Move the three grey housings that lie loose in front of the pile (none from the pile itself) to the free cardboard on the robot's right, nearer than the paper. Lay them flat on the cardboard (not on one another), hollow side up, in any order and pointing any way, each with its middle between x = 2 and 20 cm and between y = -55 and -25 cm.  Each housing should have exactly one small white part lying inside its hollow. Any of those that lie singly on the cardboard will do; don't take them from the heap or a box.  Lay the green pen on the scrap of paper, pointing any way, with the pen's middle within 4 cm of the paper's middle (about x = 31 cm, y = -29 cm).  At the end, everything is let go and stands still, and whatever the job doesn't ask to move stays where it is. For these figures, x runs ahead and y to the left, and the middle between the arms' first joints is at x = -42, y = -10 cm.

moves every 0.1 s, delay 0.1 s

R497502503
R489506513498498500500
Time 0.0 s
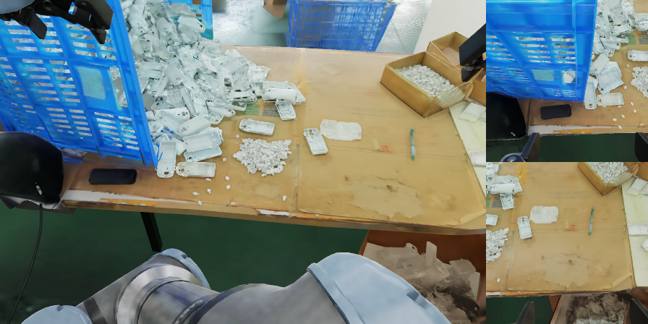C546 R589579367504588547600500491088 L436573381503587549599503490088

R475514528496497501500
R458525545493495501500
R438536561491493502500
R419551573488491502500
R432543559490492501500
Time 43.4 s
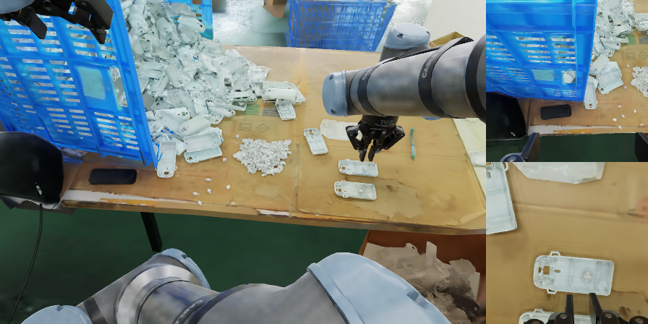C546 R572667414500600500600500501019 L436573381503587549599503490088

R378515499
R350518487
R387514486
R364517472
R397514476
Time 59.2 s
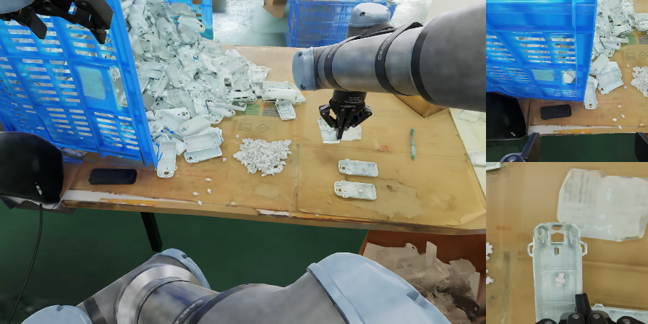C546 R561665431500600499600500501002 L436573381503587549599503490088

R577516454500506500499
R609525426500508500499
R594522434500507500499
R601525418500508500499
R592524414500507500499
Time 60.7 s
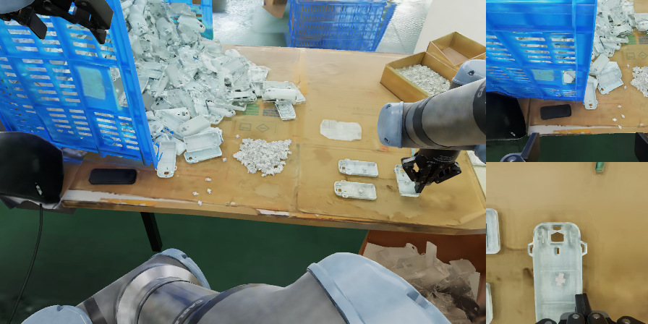C546 R603675395500600500599500489002 L436573381503587549599503490088

R500502498
R499502499
R499501499
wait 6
R500506499
R500511499
R500514500
R500513500
R500509500
R500505500499500500514
R500503500499500500513
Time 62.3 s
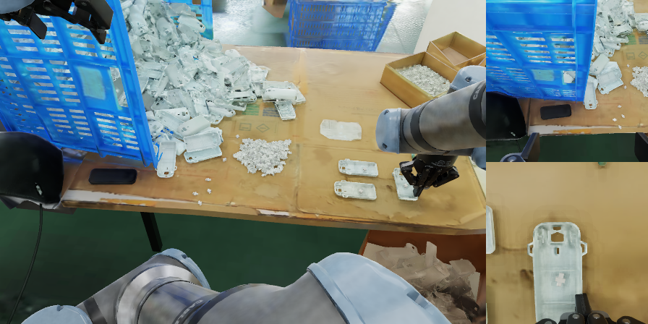C546 R603678395500600500599500489002 L436573381503587549599503490088

R500496500500500500513
R500490501500500500513
R503480511500508500515
R505472521500516500511
R505476520500516500512
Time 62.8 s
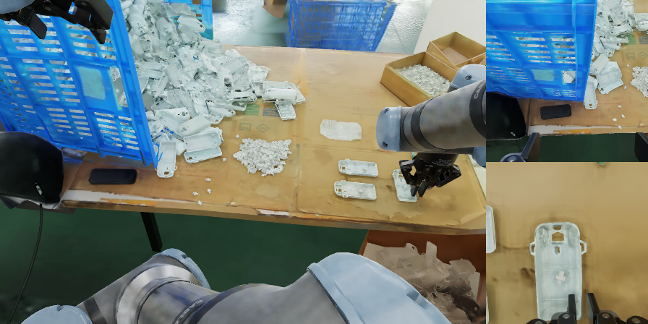C546 R603676395500600500599500487015 L436573381503587549599503490088

R505482516500513500512
R504489510500508500500
R503494506501504500500
R502497504
R501498502
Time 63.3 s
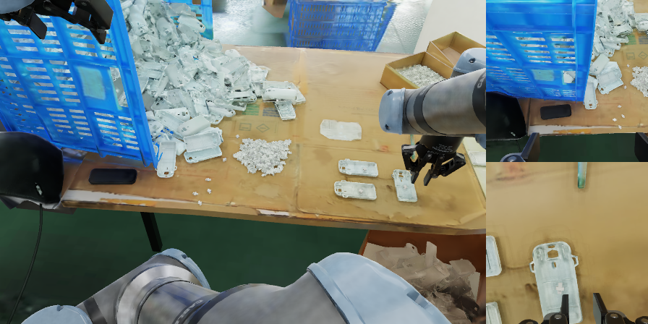C546 R604671399500600499597500476026 L436573381503587549599503490088

R501498502
R501498502
R501499501
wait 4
R502499507
R505500524
R510501547500501500500
R515504572
R520508591499502500500
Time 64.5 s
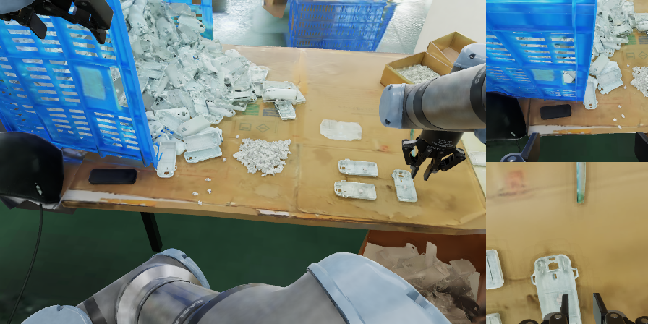C546 R606670406500600501597500475026 L436573381503587549599503490088

R523512601
R525516600
R524517590
R520516569500501500500
R514512546
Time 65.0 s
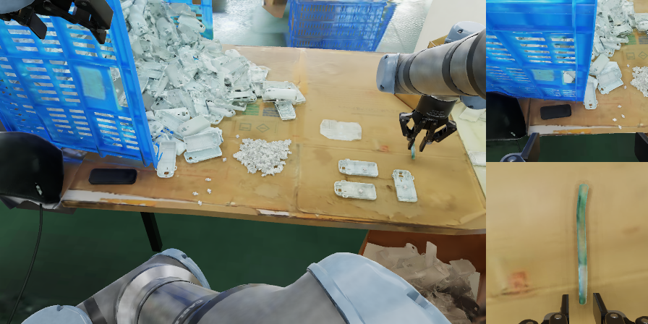C546 R613673432500600500596500473026 L436573381503587549599503490088

R508508527
R505505514
R502504506
R501503503
R501502501
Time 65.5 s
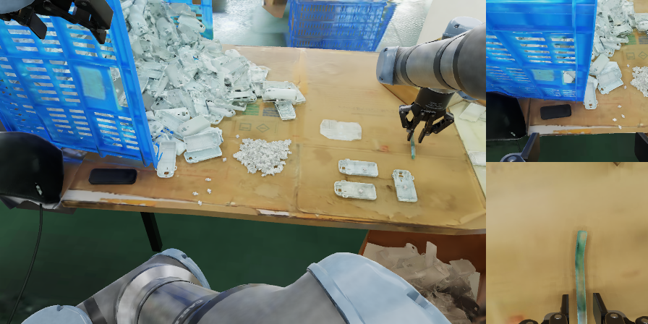C546 R616675441500600500596500473026 L436573381503587549599503490088

R500502501
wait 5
R500507500
R499512500
R499515500
R499513500
R499510499
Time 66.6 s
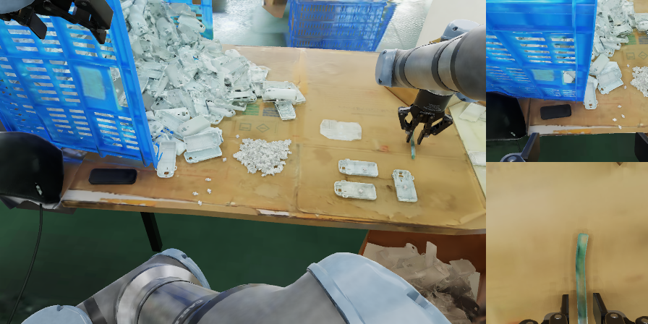C546 R616678442500600500596500473026 L436573381503587549599503490088

R499506499
R499503499
R499501499500500500474
R499500500500500500474
R499499500500500500474
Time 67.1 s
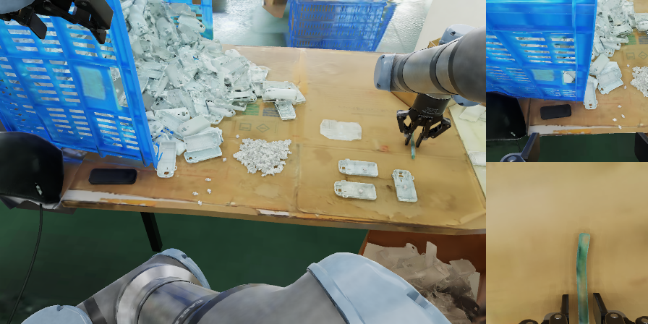C546 R616680441500600500596500473026 L436573381503587549599503490088

hold
R501497498499500500486
R501495498499500500490
R501495498499500500490
R501495499500500500490
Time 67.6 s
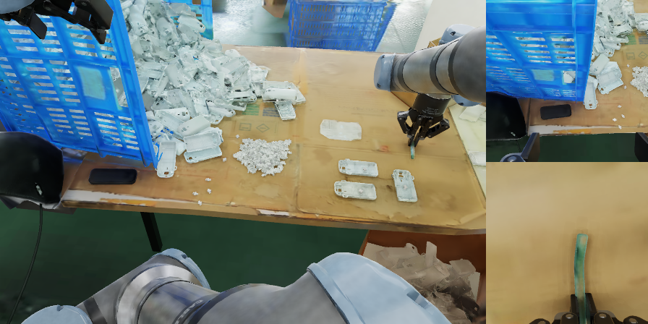C546 R616680441500600500596500473011 L436573381503587549599503490088

R501495500
R501495501
R501495501
R501496501
R501489501
R501482501
R490471504
R478462507
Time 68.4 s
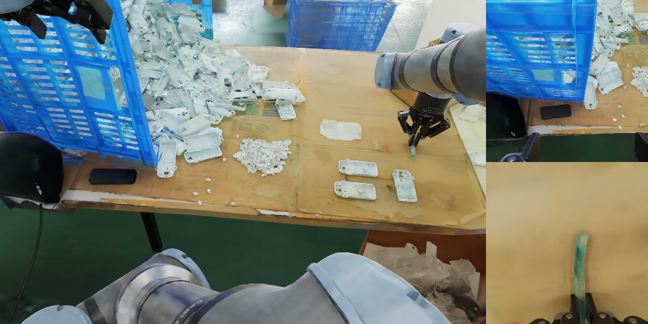C546 R616678441500600499596500473011 L436573381503587549599503490088

R478467508
R482475506
R489483504
R495489503
R498492502
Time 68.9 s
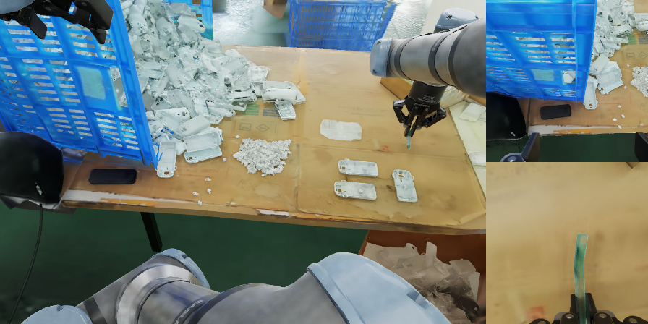C546 R611671442500600499596500473011 L436573381503587549599503490088

R499494502
R500494502
R500495502
R500495502
R500495502
R500495502
R501495502
R501495502
R501496501
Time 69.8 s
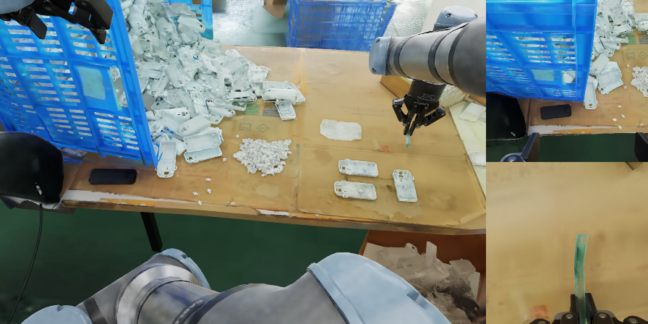C546 R610670443500600500596500473011 L436573381503587549599503490088

R501497501
R501498500
hold
R475503509
R419512527
R361522539
R373522534
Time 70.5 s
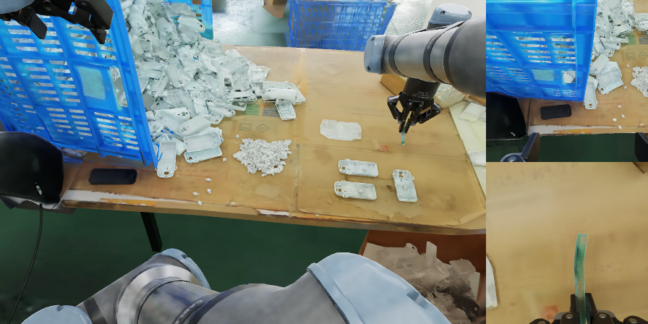C546 R604670445500600500596500473011 L436573381503587549599503490088

R402518524
R414516517
R443511510
R461508506
R477506503
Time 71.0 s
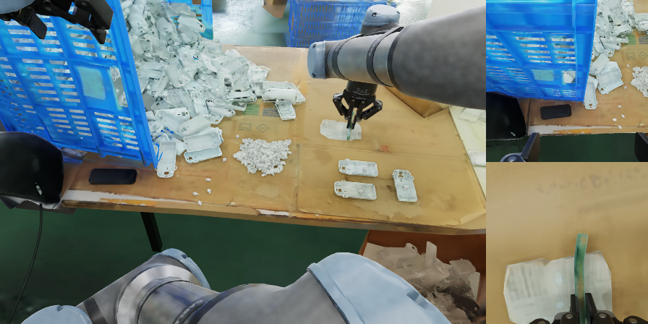C546 R572676454500600500596500473011 L436573381503587549599503490088

R489504502
R495503501
R498502501
R499502500
hold
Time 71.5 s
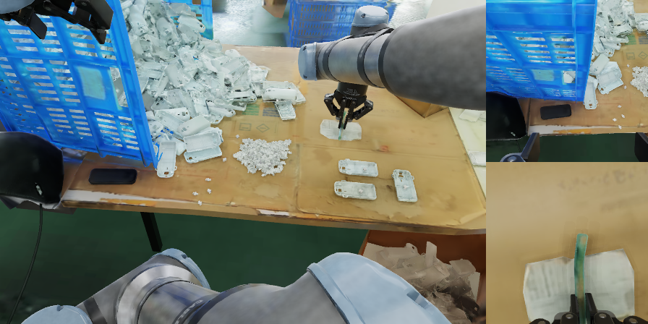C546 R569676455500600500596500473011 L436573381503587549599503490088

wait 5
R500502500
R500503500
R500503500
R500503500
R500504500
R500504500
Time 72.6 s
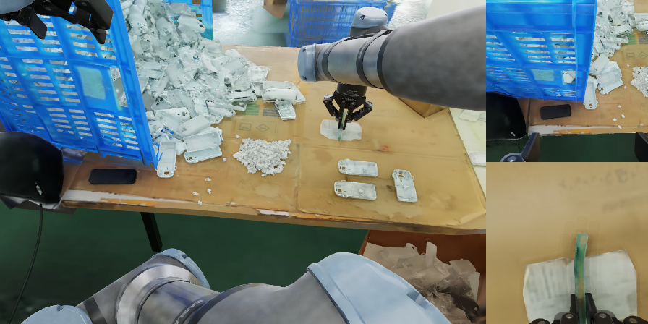C546 R569677455500600500596500473011 L436573381503587549599503490088

R500504500
R500504500
R500503500
R500502500
hold
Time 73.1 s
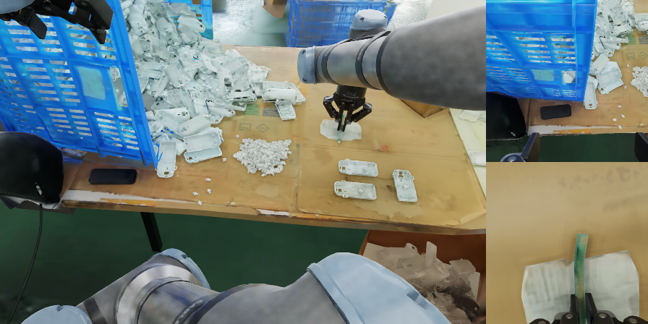C546 R569679455500600500596500473011 L436573381503587549599503490088

hold
hold
R500500500500500500514
R500499500500500500512
R500490500500500500512
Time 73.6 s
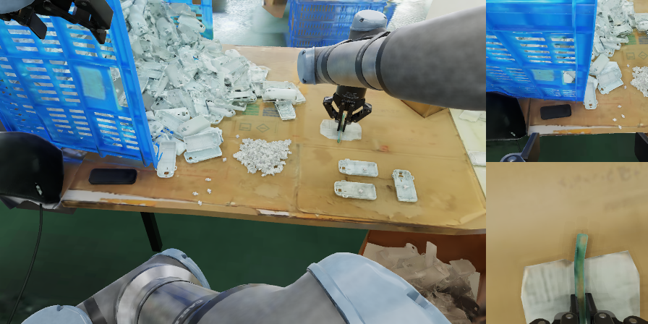C546 R569679455500600500596500473011 L436573381503587549599503490088

R500482500500500500512
R503469483502499499540
R506456468506497499537
R509449451508496499538
R510446441510495499538
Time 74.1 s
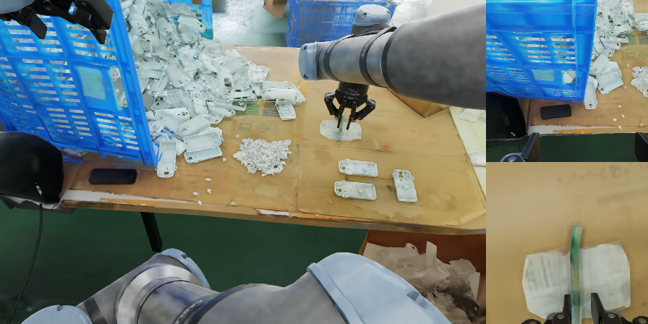C546 R570672450501600502597500474035 L436573381503587549599503490088

R511445435511495498525
R512444432511494498510
R512444431512494498500
R512444430512494498500
R512445430512494498500
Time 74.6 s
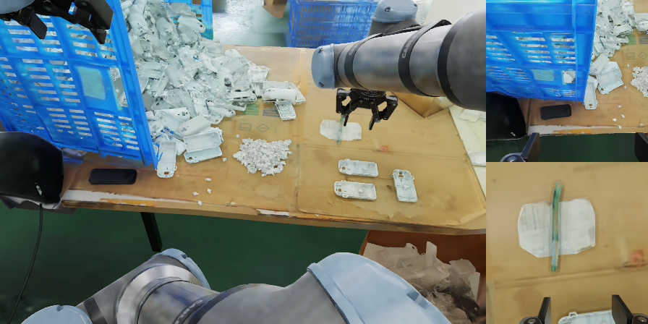C546 R572655430502599513598500480060 L436573381503587549599503490088

R512445430511494498500
R512445430511494498500
R512445430511494499500
R512445430512494499500
R512445430512494499500
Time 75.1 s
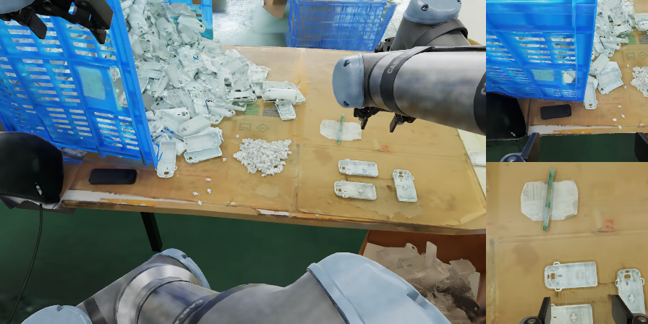C546 R575639409503597525599500486060 L436573381503587549599503490088

R509459447509496499500
R506472464506497499500
R504484479503499499500
R502492489
R501496495
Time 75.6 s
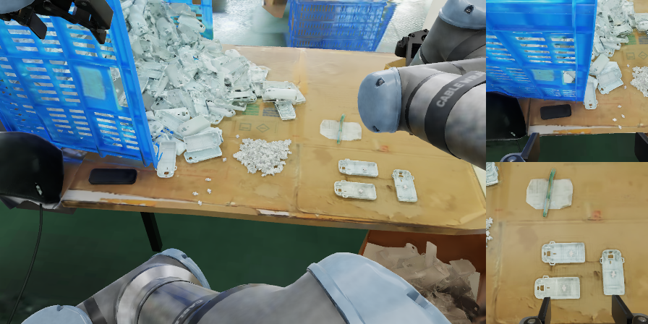C546 R577629396503595532599500489060 L436573381503587549599503490088

R501497497
R500498499
hold
hold
hold
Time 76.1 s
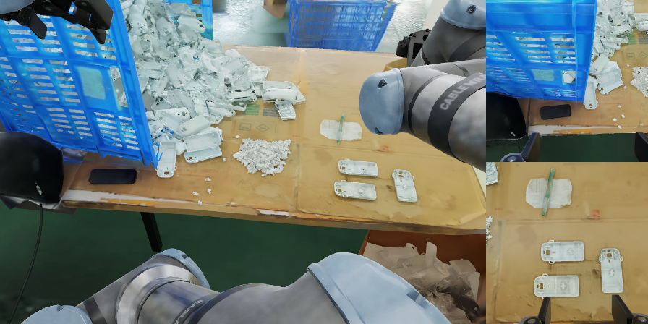C546 R577629396504595532599500489060 L436573381503587549599503490088

hold
hold
hold
hold
hold
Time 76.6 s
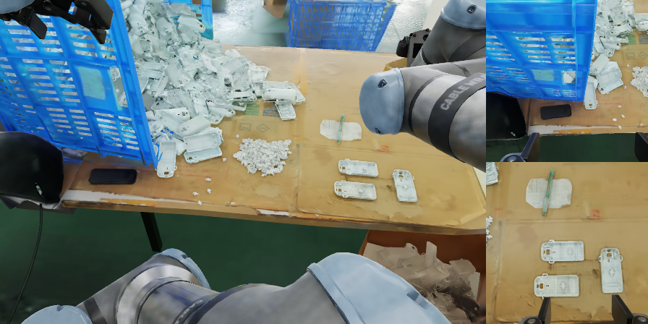C546 R577629396504595532599500489060 L436573381503587549599503490088

hold
hold
hold
hold
hold
